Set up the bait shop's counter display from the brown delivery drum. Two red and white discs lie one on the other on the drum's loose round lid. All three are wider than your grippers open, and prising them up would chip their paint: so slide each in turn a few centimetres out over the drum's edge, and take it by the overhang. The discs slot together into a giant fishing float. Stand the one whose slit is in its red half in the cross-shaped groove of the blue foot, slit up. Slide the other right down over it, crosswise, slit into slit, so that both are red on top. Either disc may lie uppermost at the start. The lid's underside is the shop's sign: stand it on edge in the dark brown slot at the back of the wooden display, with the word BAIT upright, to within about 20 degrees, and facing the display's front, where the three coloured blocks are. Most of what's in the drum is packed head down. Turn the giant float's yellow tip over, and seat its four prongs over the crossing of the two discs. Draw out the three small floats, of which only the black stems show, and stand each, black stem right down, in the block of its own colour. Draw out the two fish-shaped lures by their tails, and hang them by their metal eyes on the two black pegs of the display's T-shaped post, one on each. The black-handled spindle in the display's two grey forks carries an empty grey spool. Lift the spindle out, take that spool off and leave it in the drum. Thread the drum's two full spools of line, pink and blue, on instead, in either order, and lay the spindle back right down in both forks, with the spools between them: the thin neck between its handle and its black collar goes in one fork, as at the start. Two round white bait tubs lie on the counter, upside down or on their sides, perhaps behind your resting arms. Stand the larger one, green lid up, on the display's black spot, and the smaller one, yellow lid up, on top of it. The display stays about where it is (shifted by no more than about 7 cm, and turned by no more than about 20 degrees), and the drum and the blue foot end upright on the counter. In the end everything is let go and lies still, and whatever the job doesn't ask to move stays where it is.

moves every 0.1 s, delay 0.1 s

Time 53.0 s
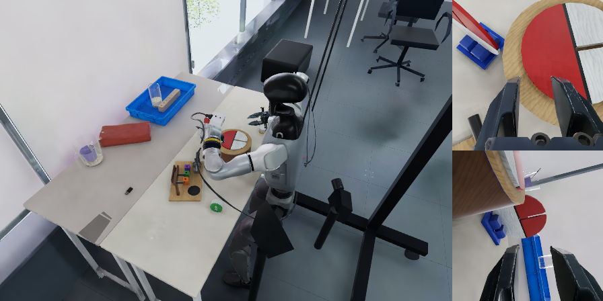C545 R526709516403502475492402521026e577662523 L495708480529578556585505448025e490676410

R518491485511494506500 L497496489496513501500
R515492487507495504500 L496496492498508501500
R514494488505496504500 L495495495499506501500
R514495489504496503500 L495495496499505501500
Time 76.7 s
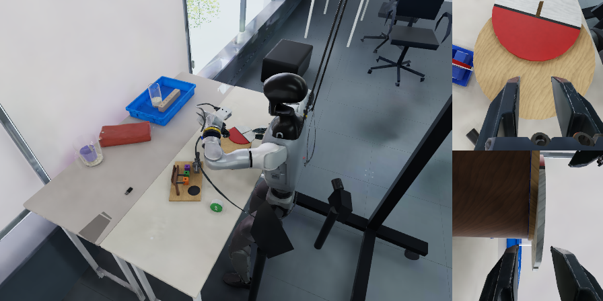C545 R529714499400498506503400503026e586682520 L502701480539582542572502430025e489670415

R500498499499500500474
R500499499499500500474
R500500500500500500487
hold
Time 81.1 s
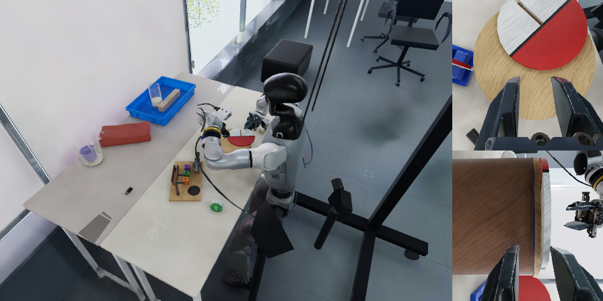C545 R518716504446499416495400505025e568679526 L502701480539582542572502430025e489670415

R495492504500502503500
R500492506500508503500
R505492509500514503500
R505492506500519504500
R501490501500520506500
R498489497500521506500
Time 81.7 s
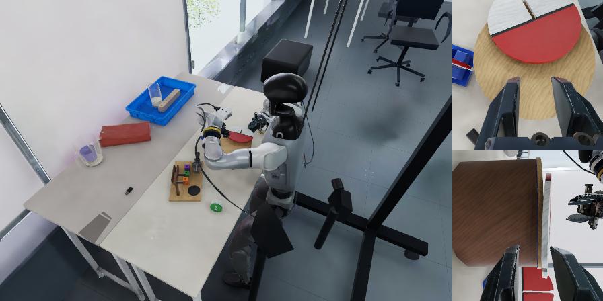C545 R523716505432500426493400506025e573675526 L502701480539582542572502430025e489670415

R498489496501522506500
R498491496501522505500
R499492497501522505500
R499492497501521504500
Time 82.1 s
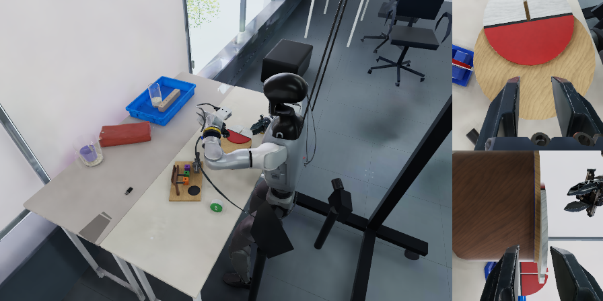C545 R526715502417499445497400506025e577670524 L502701480539582542572502430025e489670415

R500493498501519503500
R499494499501516503500
R496496499501513503500
R494497498501512502500
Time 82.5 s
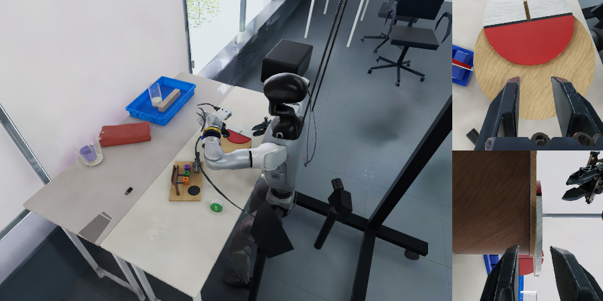C545 R527714501407499463499400505025e580670524 L502701480539582542572502430025e489670415

R493497496500512502500
R495497498500509501500
R496497500500505501500
R498497502
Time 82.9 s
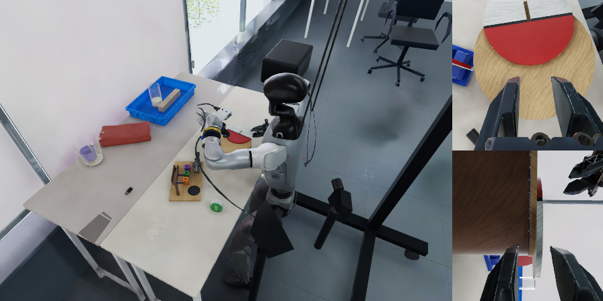C545 R526714500404498471500400505025e580671524 L502701480539582542572502430025e489670415

R498497501
R499497501
R499498502
R499498502
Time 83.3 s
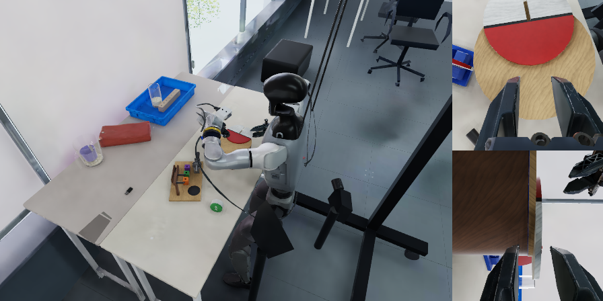C545 R526714500404498471500400505025e580671524 L502701480539582542572502430025e489670415

R499498502
R499498502
R499498502
R499498502
R499498502
R499498501
hold
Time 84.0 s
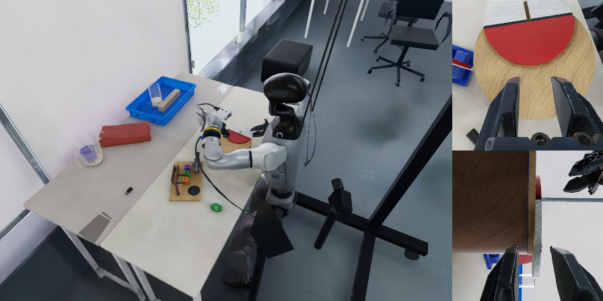C545 R526714500404498472500400505025e580671524 L502701480539582542572502430025e489670415

hold
R499499500500500501475
R499499500500500501475
R499499500500500501488
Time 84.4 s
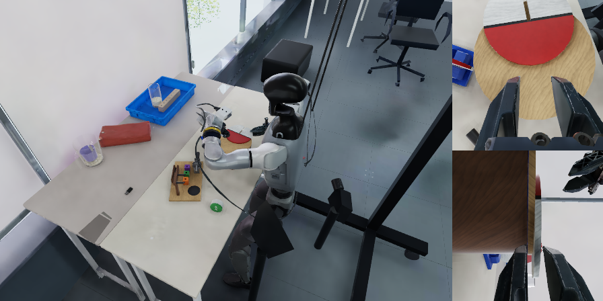C545 R526713500404497472502400505005e580671524 L502701480539582542572502430025e489670415

hold
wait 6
R500491500
R500480500
R496471503495500498496
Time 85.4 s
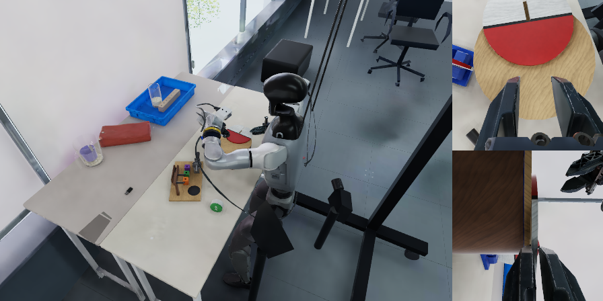C545 R526712500404500472499400503005e579667523 L502701480539582542572502430025e489670415

R491466504489500497496
R485472506482500495496
R482479508479500493496
R480485509477500492496
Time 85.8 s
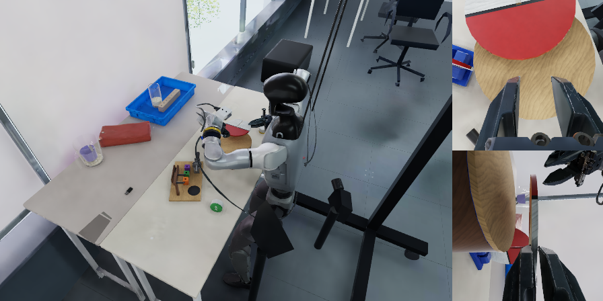C545 R521704503404502471492402518005e577657522 L502701480539582542572502430025e489670415

R480486512478500492496
R480485512478500492496
R480484513479500492496
R479483513479500492496
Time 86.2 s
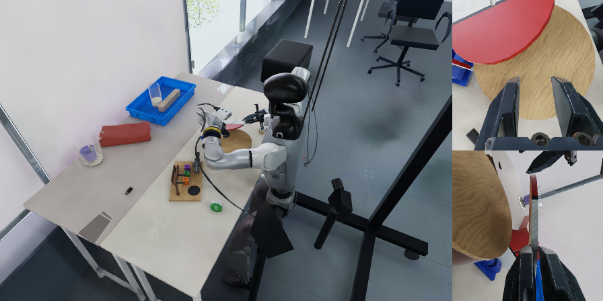C545 R515702507405509469478413544005e576656521 L502701480539582542572502430025e489670415

R478482513479501493496
R477481513478501494496
R477480514479501494496
R477479514479501494496 L497499507506497504500
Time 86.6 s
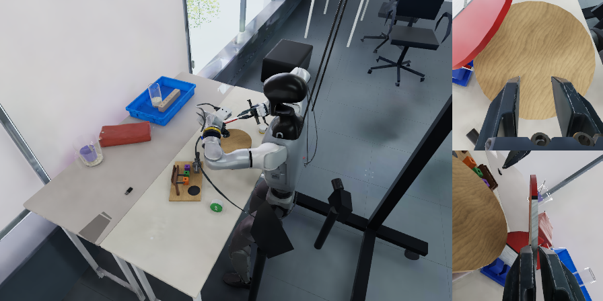C545 R508700510407514466466430564005e576658522 L501701480539581543572503431025e489670415

R476478515480501495496 L494497514512494508500
R476477515479501495496 L493496519517492511500
R476477516479502495496 L493496520517492512500
R476477517480502495496 L493496520518491512500
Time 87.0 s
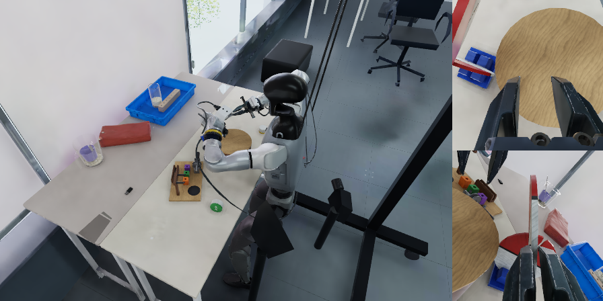C545 R502697512409516461458453578005e576662524 L498700487524576561577523440025e489673413

R475478518480503494496 L492495520518491512500
R475478519480503494496 L492495520518491512500
R476479519480503493496 L491494520517491513500
R477480518480503493496 L491495520517491513500
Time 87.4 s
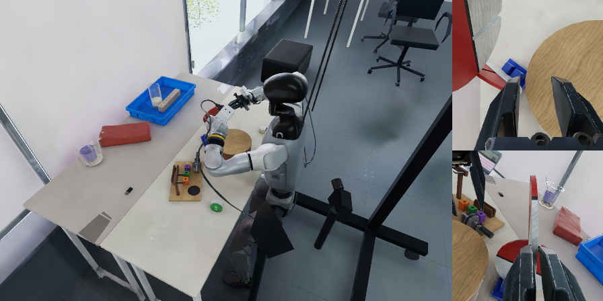C545 R496694515411516457454475585005e574665525 L495699493508566575578542454025e490677413

R478481518481503493496 L491495519517492512500
R484484515487503496496 L494496513512494509500
R485487514489503497496 L498497507507498505500
R486488513490503497496 L501499502502500502500
